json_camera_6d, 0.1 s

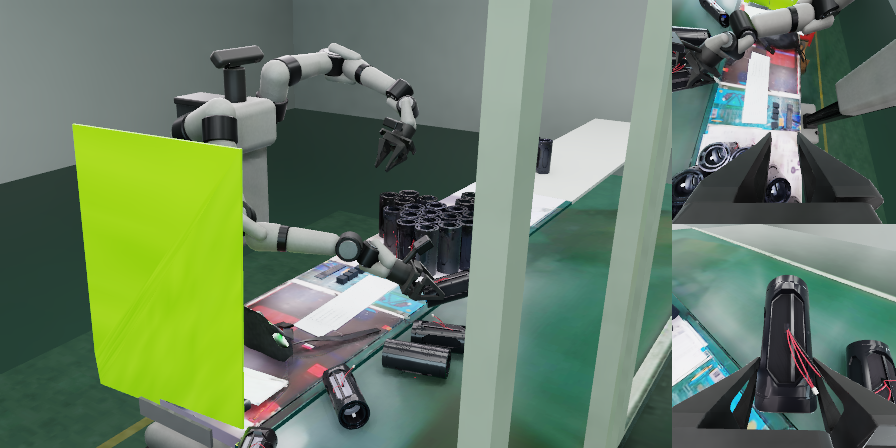R 250 163 1743, 88 42 20, 6 30 -95, 63. L 130 -162 1965, -52 83 -20, -81 -41 42, 31. Camera 828, 0 -94 -34
{"right": {"position": [0.250, 0.163, 1.743], "rotation": [0.463, -0.853, -0.241, 0.064, 0.304, -0.951], "gripper": 0.063}, "left": {"position": [0.130, -0.162, 1.965], "rotation": [-0.272, -0.381, -0.884, -0.808, -0.409, 0.424], "gripper": 0.031}}

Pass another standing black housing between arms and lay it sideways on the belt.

{"right": {"position": [0.268, 0.182, 1.722], "rotation": [0.575, -0.761, -0.298, -0.071, 0.317, -0.946], "gripper": 0.022}, "left": {"position": [0.130, -0.162, 1.964], "rotation": [-0.272, -0.380, -0.884, -0.808, -0.408, 0.424], "gripper": 0.032}}
